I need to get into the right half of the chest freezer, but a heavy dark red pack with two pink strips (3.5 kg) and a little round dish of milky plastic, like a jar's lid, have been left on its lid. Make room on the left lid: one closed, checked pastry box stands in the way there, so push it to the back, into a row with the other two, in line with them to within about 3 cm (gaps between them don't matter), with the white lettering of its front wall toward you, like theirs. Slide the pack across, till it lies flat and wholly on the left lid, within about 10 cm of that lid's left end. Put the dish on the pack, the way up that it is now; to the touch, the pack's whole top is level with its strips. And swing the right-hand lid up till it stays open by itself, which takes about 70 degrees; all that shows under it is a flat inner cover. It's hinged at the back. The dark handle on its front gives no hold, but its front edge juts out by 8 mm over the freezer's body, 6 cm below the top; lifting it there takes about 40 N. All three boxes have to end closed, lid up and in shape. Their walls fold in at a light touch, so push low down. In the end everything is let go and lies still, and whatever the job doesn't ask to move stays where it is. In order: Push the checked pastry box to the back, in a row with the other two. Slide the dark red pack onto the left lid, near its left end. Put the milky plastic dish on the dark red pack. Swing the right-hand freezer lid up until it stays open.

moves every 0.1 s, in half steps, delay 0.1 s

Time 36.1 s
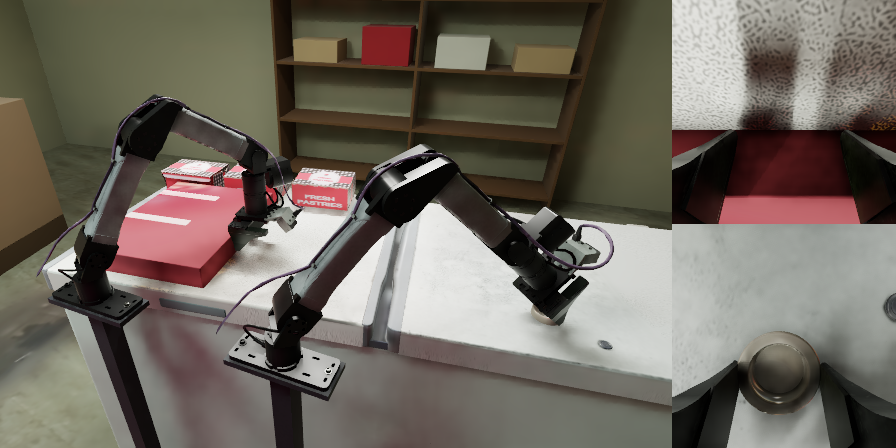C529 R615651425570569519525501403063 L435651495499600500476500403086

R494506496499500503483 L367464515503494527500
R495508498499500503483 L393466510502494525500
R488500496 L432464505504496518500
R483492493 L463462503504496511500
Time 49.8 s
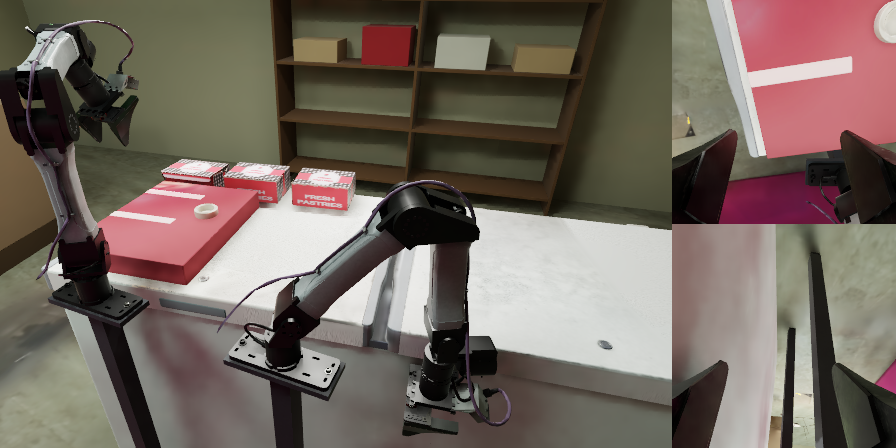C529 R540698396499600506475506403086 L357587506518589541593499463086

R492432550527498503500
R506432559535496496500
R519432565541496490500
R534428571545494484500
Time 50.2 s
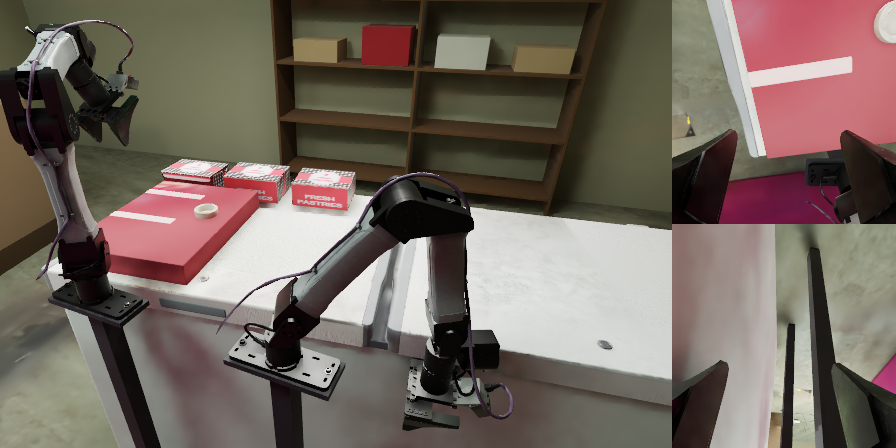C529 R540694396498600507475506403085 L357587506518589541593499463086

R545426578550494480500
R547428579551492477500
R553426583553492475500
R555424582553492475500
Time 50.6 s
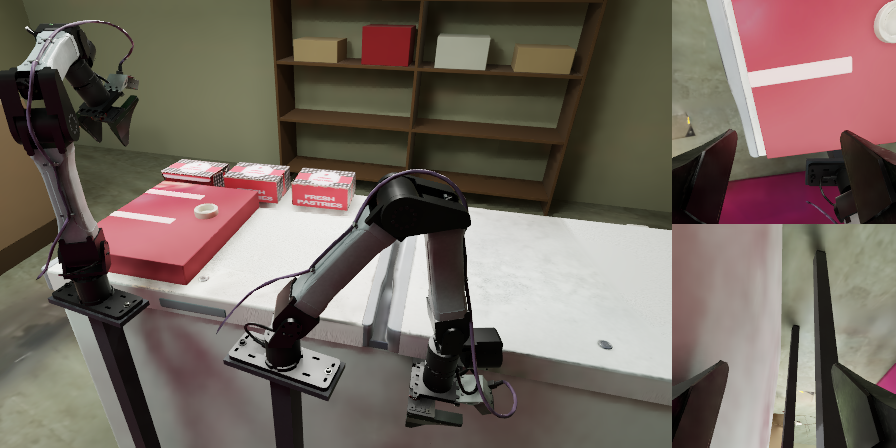C529 R541692396500600509475509404085 L357587506518589541593499463086

R557422584553492475500
R557424584553492475500
R557424584553492475500
R557424584553492475500
R557424584553492475500
R557424584553492475500
R557424582553492475500
R557424582553492475500
R557424582553492475500
R557422584553492475500
R556420584555492474500
R558416585555494474500
R558414585557494475500
R559408587559494475500
R559400589561494476500
R562394590563494475500
R563386592563494475500
R565378594565494475500
R566370595566494476500
R568362597565494475500
R570354596565494475500
R572348595565496473500
R574340595562496472500
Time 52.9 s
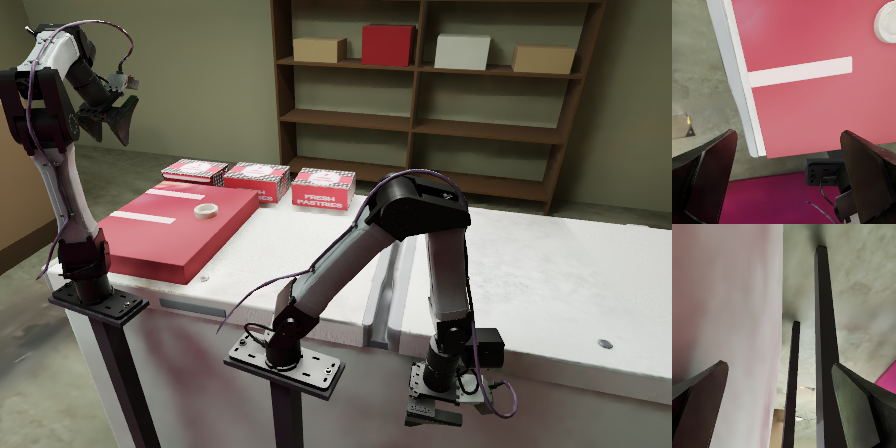C529 R540691396498599510475509404086 L357587506518589541593499463086

R573336593561496470500
R574334595559496470500
R574334595559496468500
R573336593557494469500
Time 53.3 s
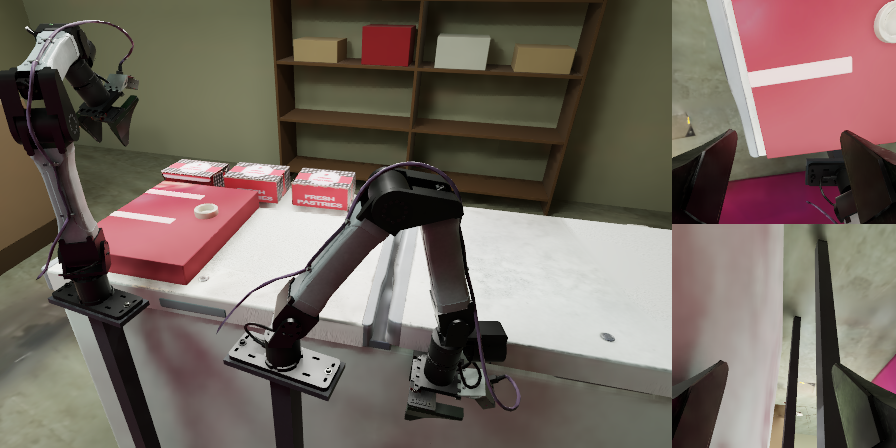C529 R540686396496599511475509404086 L357587506518589541593499463086

R573338593556494467500
R573336593556494467500
R575336592556494465500
R573334593554494466500
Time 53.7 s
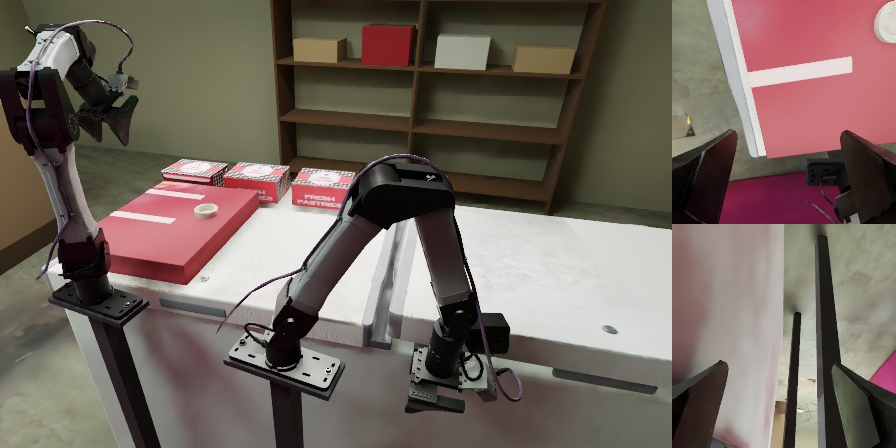C529 R540682397495599511474509404086 L357587506518589541593499463086

R573332593554494466500
R574330595553494464500
R576328594550494463500
R576326594550494463500
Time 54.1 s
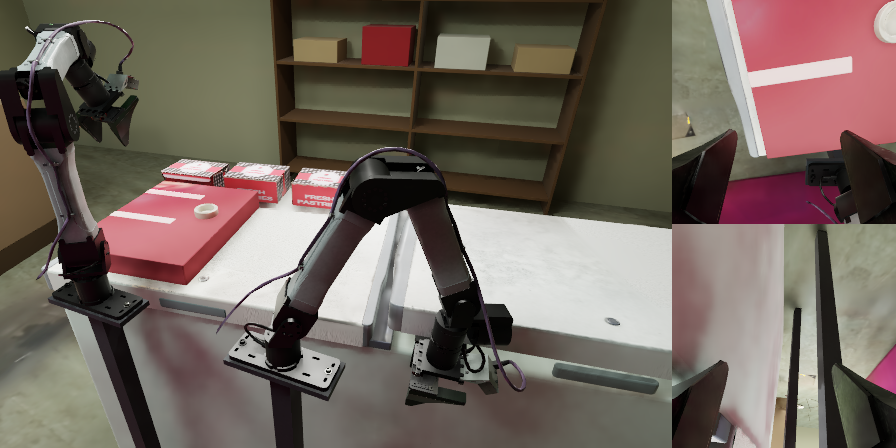C529 R540677397494599510474508404086 L357587506518589541593499463086

R575324597552492462500
R575324597552492460500
R573322597552492460500
R574320599551492458500
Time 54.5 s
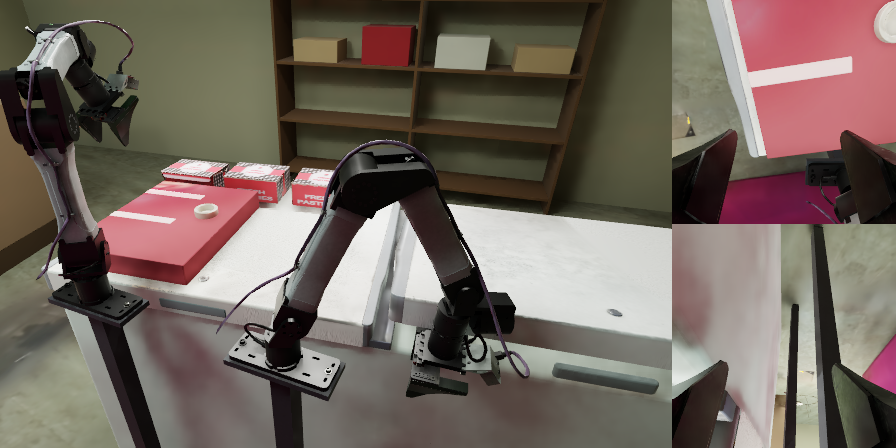C529 R540671397493599508474506404086 L357587506518589541593499463086

R572318602553492458500
R570316602553492458500
R569314603553492458500
R567312604551492458500
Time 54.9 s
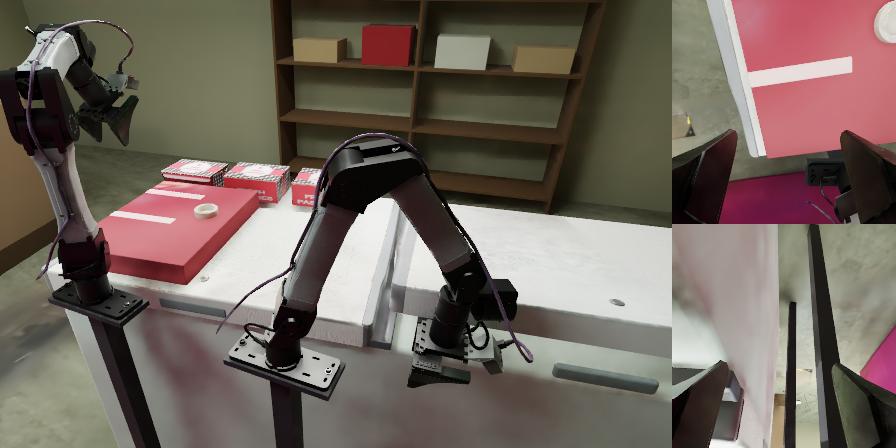C529 R540665397493600506474504403086 L357587506518589541593499463086

R565312604551492458500
R563310605551492458500
R562310608552492456500
R562308609552492456500
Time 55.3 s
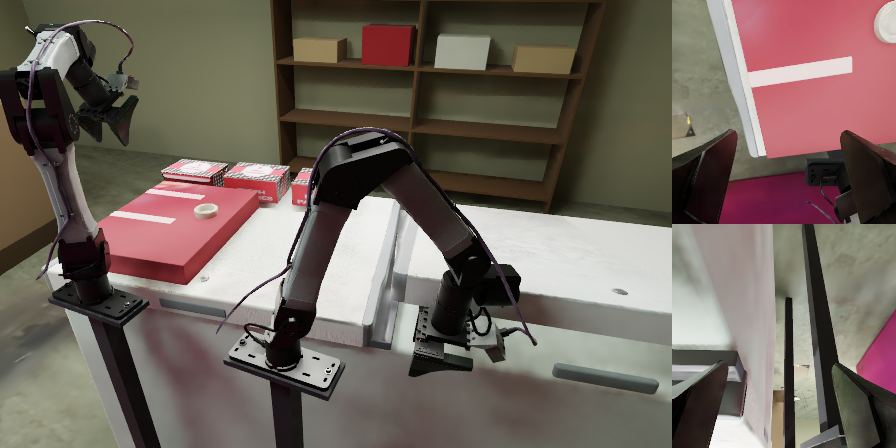C529 R540658398491600503474500403086 L357587506518589541593499463086

R560306610552492456500
R557306611554492455500
R555306614553492453500
R554304615553492453500
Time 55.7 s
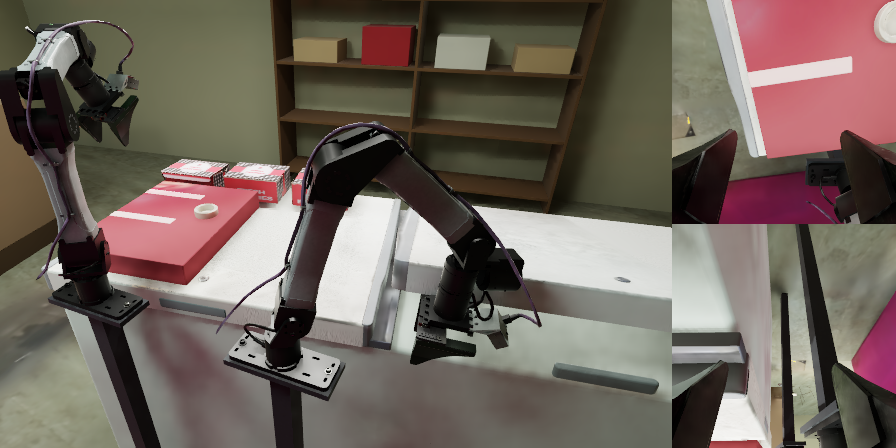C529 R540652399490599500475497403086 L357587506518589541593499463086

R552302617553492453500
R551304620555492453500
R550304622559492451500
R549304625561492451500
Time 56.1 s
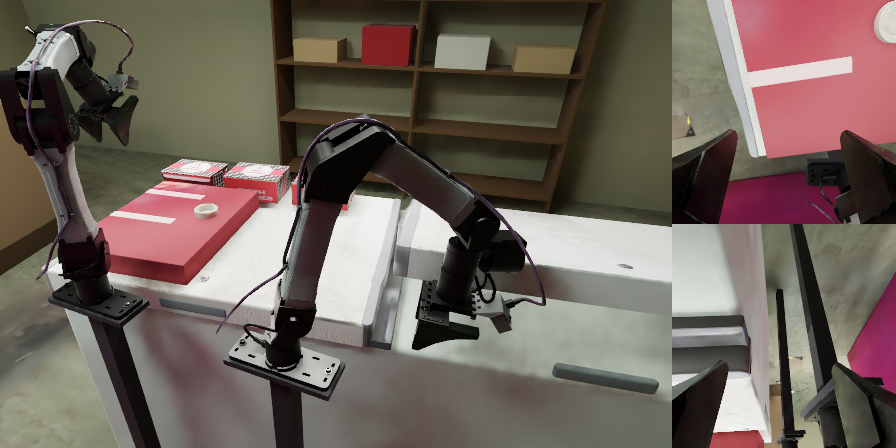C529 R540644400488599496475493403086 L357587506518589541593499463086

R548304629563492450500
R547304632562492448500
R548306634563492446500
R548306636565492445500
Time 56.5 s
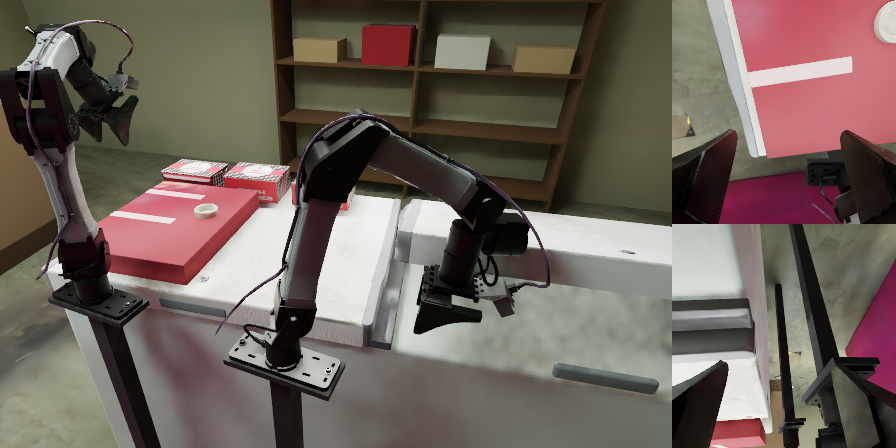C529 R540637402487599495475492403085 L357587506518589541593499463086

R549308638567490444500
R548308640566490442500
R548314640566490442500
R547318638566492442500
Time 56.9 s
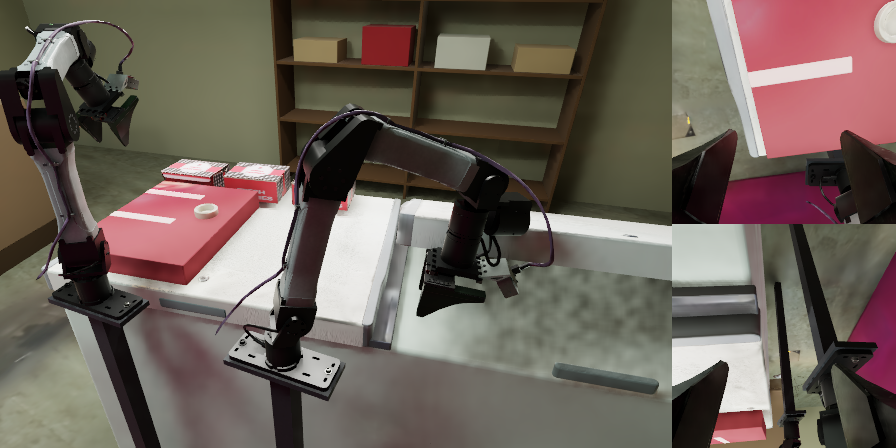C529 R541629404488599494476491403085 L357587506518589541593499463086

R543332633565492445500
R541344626562492448500
R535360615559494451500
R532372608556494455500
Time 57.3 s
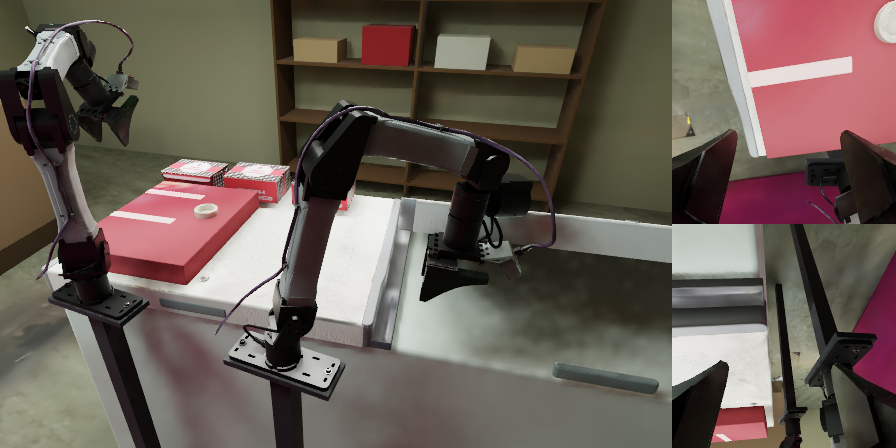C529 R542623407490599494476491403085 L357587506518589541593499463086

R527384601553494458500
R525392595550494461500
R525394595550494463500
R525396593550494463500
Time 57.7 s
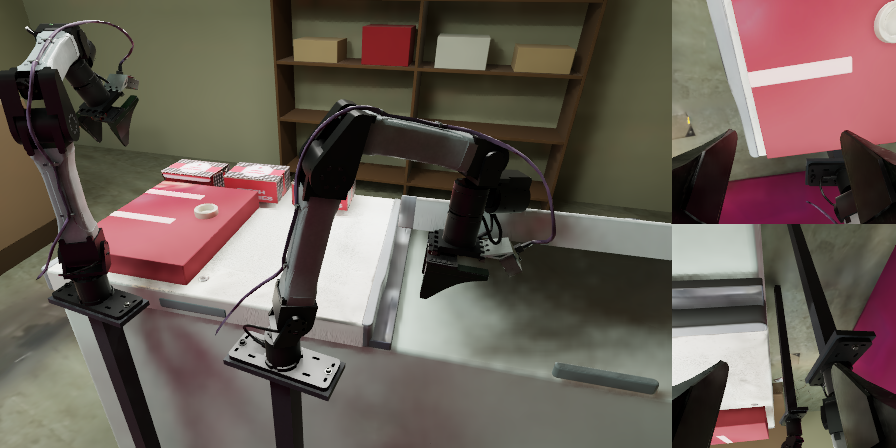C529 R542622407490599492476490404085 L357587506518589541593499463086

R525396595552494462500
R525398595552494462500
R525396595552494462500
R525398595552492462500
R525396595552492462500
R525398595552492462500
R525396595552492462500
R525398595552492462500
R529398600556492461500
R532400603562492459500
R535404611569492456500
R539408616577492454500
R544414624588492449500
R551418631599492444500
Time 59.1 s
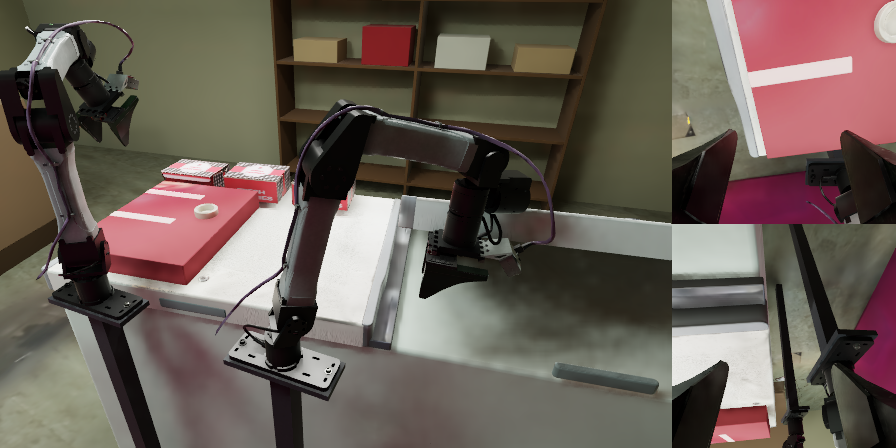C529 R542622407490599495474492404085 L357587506518589541593499463086

R558418632604490440500
R560412633605486437500
R562402633606484435500
R567390635609484429500
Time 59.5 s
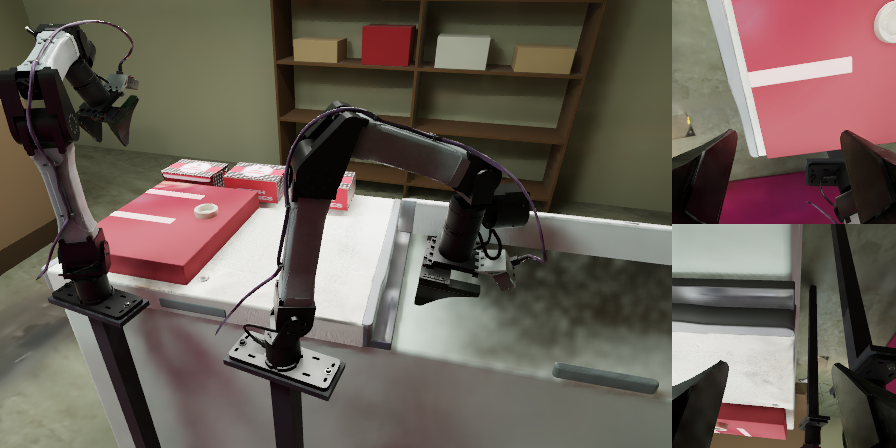C529 R542628411494599514469511406085 L357587506518589541593499463086

R571374638609482425500
R573360640610478422500
R571348640610476422500
R569340639610474422500
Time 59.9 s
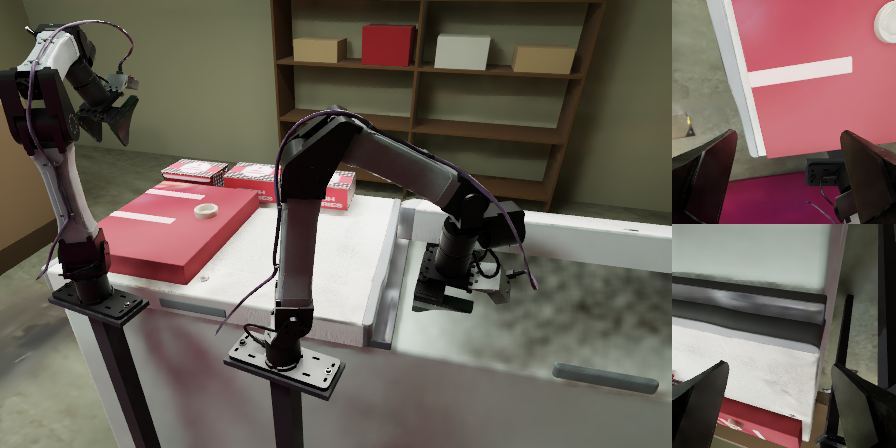C529 R543633416502594533466532411084 L357587506518589541593499463086

R565336636608474423500
R562332631609472425500
R556330629608470428500
R551328626607468430500
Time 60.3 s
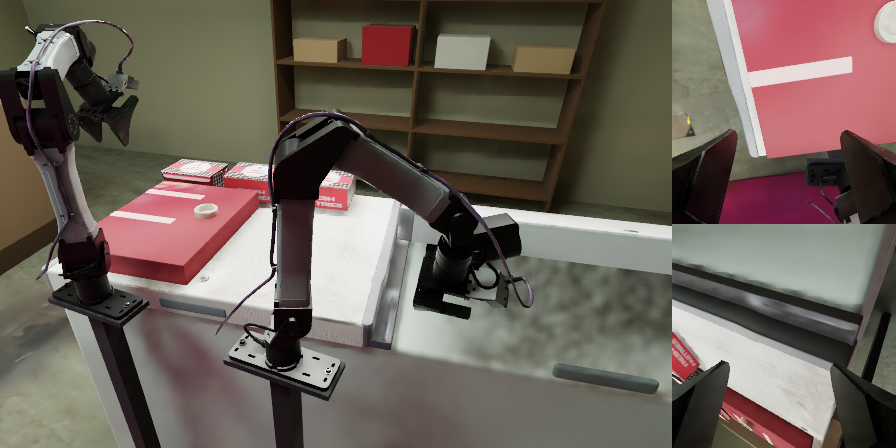C529 R545635421511585551469552420083 L357587506518589541593499463086

R543324621606468435500
R535322615606466439500
R524322610603464444500
R516322605601462449500
